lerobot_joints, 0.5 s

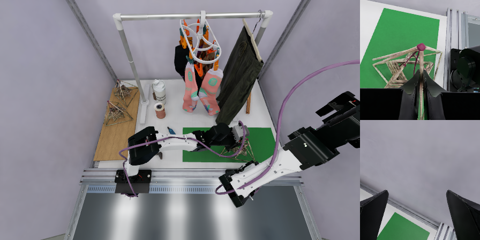R joints -64 42 81 -42 -2 0, 107 -504 462, 47 -88 -6, -88 -47 0, 86. L joints -74 114 79 17 10 -4, 132 -262 170, 9 -95 -31, -98 -13 12, 4. Camera -122 17 865, 49 3 -87, 0 -100 -3
{"right_j1.pos": -63.9, "right_j2.pos": 42.3, "right_j3.pos": 81.3, "right_j4.pos": -42.3, "right_j5.pos": -2.0, "right_j6.pos": 0.3, "right_grip.pos": 100, "left_j1.pos": -73.7, "left_j2.pos": 114.3, "left_j3.pos": 78.7, "left_j4.pos": 17.4, "left_j5.pos": 10.2, "left_j6.pos": -3.9, "left_grip.pos": 5}

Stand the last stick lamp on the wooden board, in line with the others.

{"right_j1.pos": -63.9, "right_j2.pos": 42.3, "right_j3.pos": 81.3, "right_j4.pos": -42.3, "right_j5.pos": -2.0, "right_j6.pos": 0.3, "right_grip.pos": 100, "left_j1.pos": -70.4, "left_j2.pos": 97.7, "left_j3.pos": 60.2, "left_j4.pos": 23.1, "left_j5.pos": 9.0, "left_j6.pos": -4.5, "left_grip.pos": 0}
